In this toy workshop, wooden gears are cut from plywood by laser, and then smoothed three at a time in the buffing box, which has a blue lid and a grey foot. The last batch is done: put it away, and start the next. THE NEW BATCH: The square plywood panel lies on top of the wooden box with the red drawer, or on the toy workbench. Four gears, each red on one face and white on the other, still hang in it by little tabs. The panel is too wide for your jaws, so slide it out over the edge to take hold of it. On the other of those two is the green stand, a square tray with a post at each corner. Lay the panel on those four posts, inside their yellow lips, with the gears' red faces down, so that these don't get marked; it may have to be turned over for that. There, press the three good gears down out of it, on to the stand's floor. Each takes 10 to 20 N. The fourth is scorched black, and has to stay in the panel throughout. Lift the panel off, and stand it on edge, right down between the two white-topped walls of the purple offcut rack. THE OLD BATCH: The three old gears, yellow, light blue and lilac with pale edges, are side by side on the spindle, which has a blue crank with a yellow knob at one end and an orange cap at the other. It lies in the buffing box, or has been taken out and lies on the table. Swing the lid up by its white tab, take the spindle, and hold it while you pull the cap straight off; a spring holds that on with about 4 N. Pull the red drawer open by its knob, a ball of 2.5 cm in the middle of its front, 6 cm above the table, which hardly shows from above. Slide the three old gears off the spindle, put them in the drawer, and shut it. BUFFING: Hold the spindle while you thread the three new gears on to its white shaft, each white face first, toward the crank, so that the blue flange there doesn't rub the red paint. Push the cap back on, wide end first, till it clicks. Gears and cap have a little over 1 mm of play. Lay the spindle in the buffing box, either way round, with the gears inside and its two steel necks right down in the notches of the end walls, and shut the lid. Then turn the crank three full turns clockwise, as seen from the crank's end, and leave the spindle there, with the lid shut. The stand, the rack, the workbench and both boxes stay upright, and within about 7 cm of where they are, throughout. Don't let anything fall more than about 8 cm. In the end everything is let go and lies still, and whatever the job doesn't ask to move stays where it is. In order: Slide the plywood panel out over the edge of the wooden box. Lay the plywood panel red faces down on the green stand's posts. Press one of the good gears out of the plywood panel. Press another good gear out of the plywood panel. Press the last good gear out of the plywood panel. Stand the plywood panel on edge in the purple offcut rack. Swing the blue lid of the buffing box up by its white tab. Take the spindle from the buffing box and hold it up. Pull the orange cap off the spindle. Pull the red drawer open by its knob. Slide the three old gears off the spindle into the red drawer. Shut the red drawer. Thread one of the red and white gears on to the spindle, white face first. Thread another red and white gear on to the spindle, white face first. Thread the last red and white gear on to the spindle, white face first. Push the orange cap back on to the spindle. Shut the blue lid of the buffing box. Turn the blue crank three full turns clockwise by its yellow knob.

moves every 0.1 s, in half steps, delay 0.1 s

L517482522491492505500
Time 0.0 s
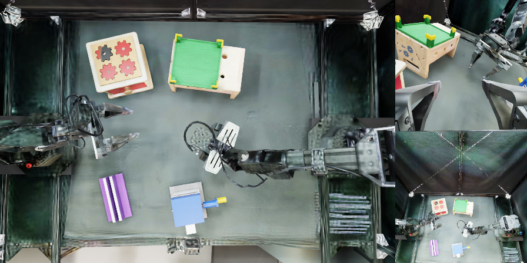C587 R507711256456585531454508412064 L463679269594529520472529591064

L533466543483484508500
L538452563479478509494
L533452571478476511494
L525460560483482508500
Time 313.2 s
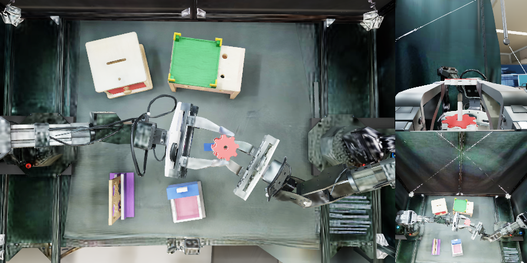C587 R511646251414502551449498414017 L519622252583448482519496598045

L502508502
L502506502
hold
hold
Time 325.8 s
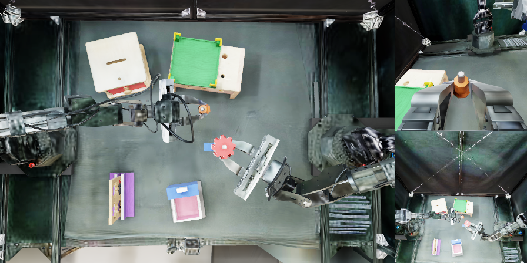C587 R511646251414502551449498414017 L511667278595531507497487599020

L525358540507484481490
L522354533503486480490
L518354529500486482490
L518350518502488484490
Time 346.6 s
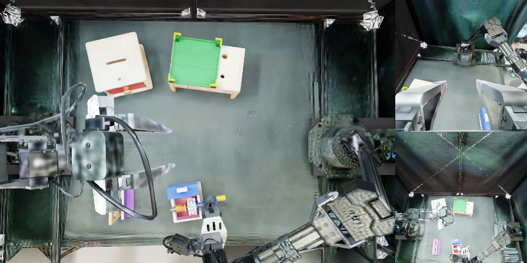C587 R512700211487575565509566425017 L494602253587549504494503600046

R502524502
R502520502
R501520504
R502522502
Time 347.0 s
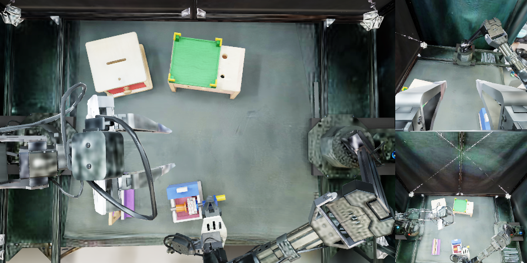C587 R512702210486575565509566425017 L494602253587549504494503600046

R500500500500500500490
hold
hold
hold
R500502500500500500524
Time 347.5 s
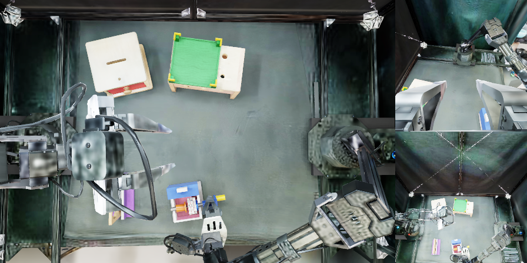C587 R512702210486575565508566426017 L494602253587549504494503600046

R500502500500500500524
R500502500500500500519
hold
hold
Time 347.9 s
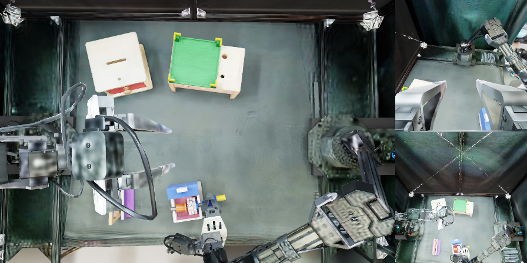C587 R512702210486575565508566425039 L494602253587549504494503600046

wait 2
R504476484 L499518494497496508500
R508452469 L501538492494492517500
R507448463 L502538488496492518500
R519442460 L500542486493492519490
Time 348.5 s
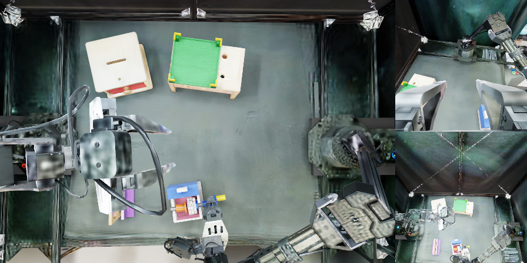C587 R513699208486574566508567426040 L494606252584554506491504599046

R527436463 L500548486493490523490
R533428462 L500552486493488525495
R547430468 L500552484491488525494
R558436475 L500552484491488525494
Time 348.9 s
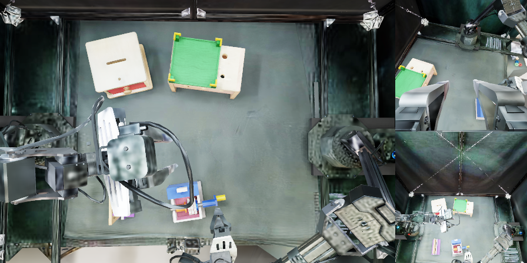C587 R518690202486574566508567427040 L494614250575565508483507598036

R569442481 L498552484491488525500
R547462492 L500534488494494515500
R549466492 L500534488494494515494
R558462491 L500540488493490519494
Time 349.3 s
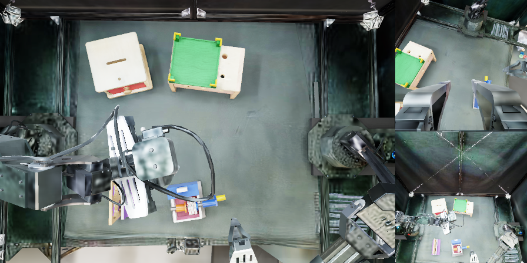C587 R527682199485574565508567426040 L494622249566575509476509597030

R568452489 L498550484493488525500
R550466488 L496532485494494517500
R550466490 L496532485494494517495
R558462491 L498540488491490519495
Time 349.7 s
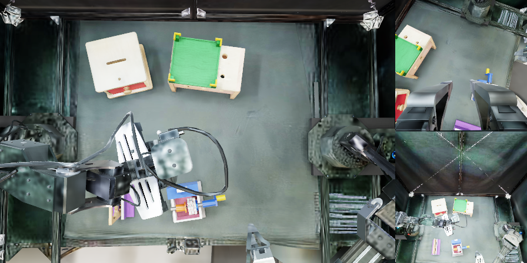C587 R537675196485574565508567426040 L494630247556583509470509595025

R570456491 L498548486491488523500
R550470490 L497532490494492515500
R550470490 L498538488493490519494
R558464491 L496548485491488525494
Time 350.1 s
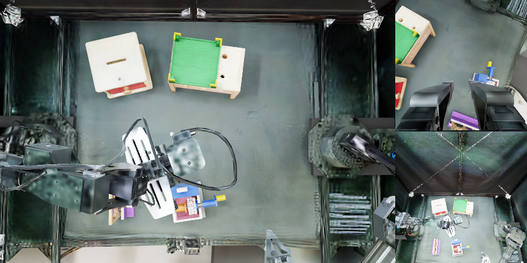C587 R546669195485574565508567426040 L494637245545589508463510593020

R553466493 L498546486491488523500
R533480494 L496552483491488525494
R512492500 L496562483490484531494
R502498502 L496574481487482537494
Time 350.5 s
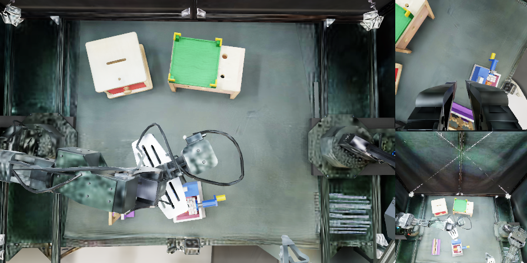C587 R553665193484574565508567426040 L494647242530595506456509589012

L496576483487482537500
L495552491491486525500
L495552495494490517500
L497558496494490515500
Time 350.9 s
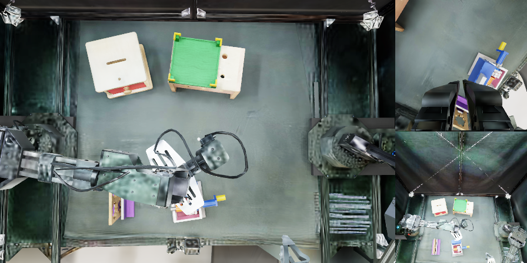C587 R554665193484574565508567426040 L494659238511599501447505585004

L496552498494492513500
L492552501497494510496
L492550503499494506500
L492548503499496506500
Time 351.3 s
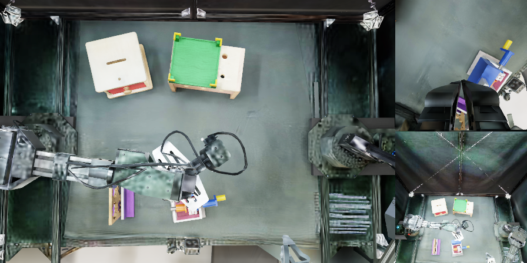C587 R554665193485574565508567426040 L494668237506600499444504583000

L491532505499496504500
L491524505
L491526505
L491524505
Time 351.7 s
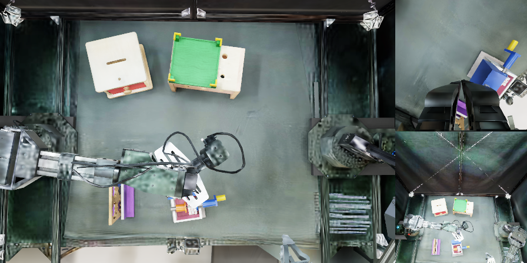C587 R554664193485574565508567426040 L494674237505600499443504582000

L493522507
L491520505
L493518505
L491520505
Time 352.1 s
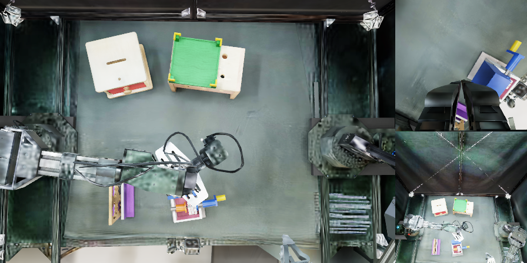C587 R554664193485574565508567426040 L494677237505600498443504582000

L491516505
L491510505
L491504505
L491504505
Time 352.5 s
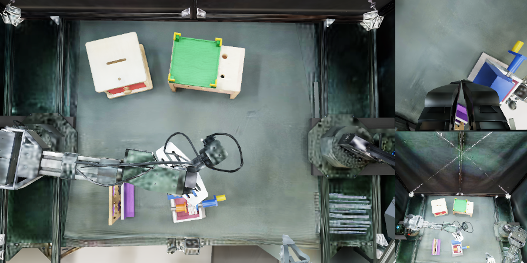C587 R554664193485574565508567426040 L494679237505600498443504582000

L491504505
L491502505
L491502505
L491502505
L491502505
L493500505
L496498503
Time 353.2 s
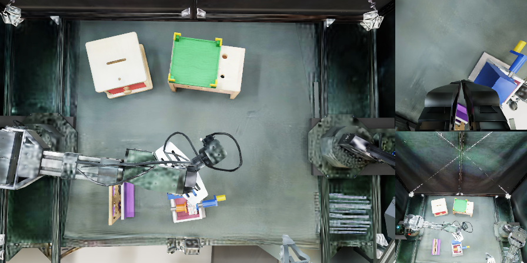C587 R554664193485574565508567426040 L494680237504600499443503582000

L498496502
L498496502
L498496500
L498494500
L498494500
L498494502
L498496502
L498496500
L500496500
L500496500
L500496500
L500494500
L500494500
L500496500
L500496500
L503484474
L507474448
